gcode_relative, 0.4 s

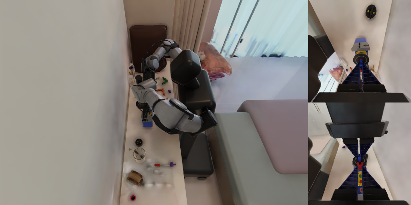R 289 -7 220, 3 88 -47, 100 -5 -1, 11. L 289 33 219, -1 -13 -99, 100 -3 0, 8. Camera 231 654 1118, 1 -61 -79, -100 -1 0

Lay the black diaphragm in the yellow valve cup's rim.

T1 G91 G1 X-1.6 Y4.9 Z-2.5 A1.1 B-0.4 C0.4 S0.0
T2 G91 G1 X0.0 Y0.0 Z0.0 A0.0 B0.0 C0.0 S0.0
